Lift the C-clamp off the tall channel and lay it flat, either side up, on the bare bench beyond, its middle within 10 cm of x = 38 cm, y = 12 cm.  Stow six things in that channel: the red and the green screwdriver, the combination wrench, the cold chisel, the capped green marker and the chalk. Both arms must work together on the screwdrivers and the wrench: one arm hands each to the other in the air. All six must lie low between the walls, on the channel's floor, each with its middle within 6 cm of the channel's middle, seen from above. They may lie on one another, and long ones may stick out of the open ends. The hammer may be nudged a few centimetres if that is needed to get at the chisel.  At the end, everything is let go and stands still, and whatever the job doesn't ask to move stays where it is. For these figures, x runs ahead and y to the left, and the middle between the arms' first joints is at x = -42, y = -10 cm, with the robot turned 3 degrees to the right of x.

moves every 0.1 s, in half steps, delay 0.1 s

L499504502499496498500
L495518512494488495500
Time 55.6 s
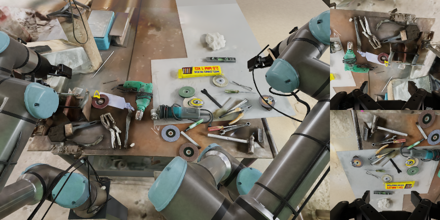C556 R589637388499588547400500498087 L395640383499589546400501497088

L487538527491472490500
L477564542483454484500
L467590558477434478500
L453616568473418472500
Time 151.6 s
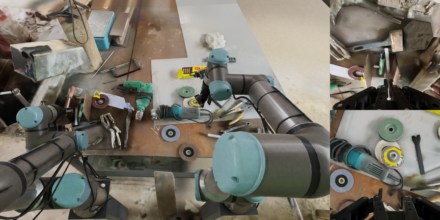C556 R548706395500600500591500542036 L371709390491579560401500486006

R517510495500520500500
R510504497500510500500
R506502498
hold
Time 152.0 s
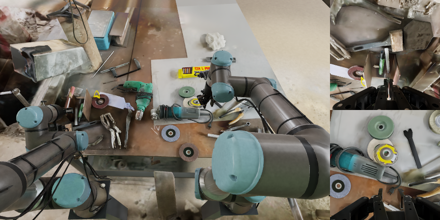C556 R552708394500600500596500529036 L371709390491579560401500486006

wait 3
R502502499500502500500
R510506497500512500500
R521512494500526500500
R535518490500542500500
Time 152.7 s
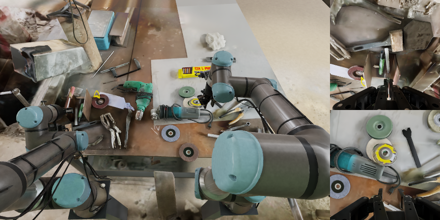C556 R553708394500600500596500526036 L371709390491579560401500486006

R549526484500560500500
R560532478500576500500
R571540473500590500500
R578544467500602500500
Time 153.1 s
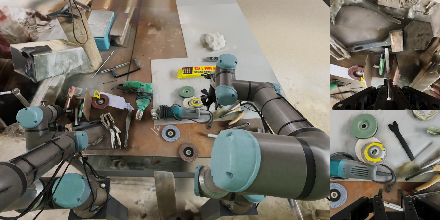C556 R558711392500600500600500504036 L371709390491579560401500486006

R583548461500610500500
R583550457500616500500
R582550453500618500500
R579550450500618500500
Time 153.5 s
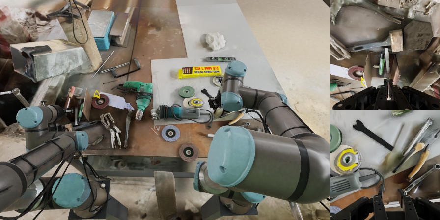C556 R568717388500600500592500460036 L371709390491579560401500486006

R573548450500614500500
R565544452500606500500
R558540454500598500500
R548536459500584500500
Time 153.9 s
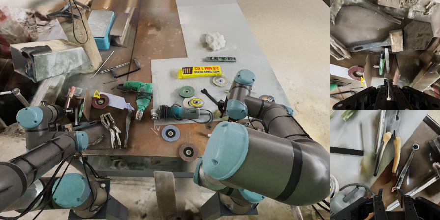C556 R577722382500600500563500423036 L371709390491579560401500486006

R538528466500570500500
R526522476500550500500
R516514485500532500500
R510508491500518500500
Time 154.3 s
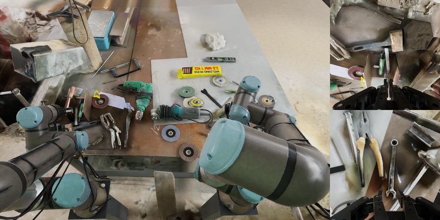C556 R582726378500600500537500407036 L371709390491579560401500486006

R505504494500510500500
hold
hold
hold
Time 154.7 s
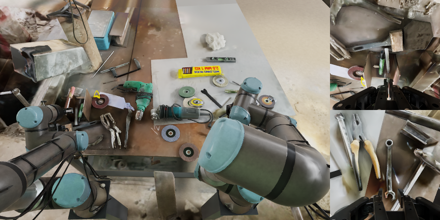C556 R583727377500600500531500405036 L371709390491579560401500486006

hold
hold
R500506500500498500494 L501512504
R500512500500498500494 L500524506
R500518500500498500494 L500534508
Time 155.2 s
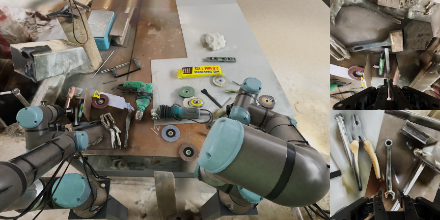C556 R583727377500600500531500405036 L371709390491579560401500486006

R499524498 L500542508
R499526498 L500546508
R499528498 L499548511
R499528498 L499550511
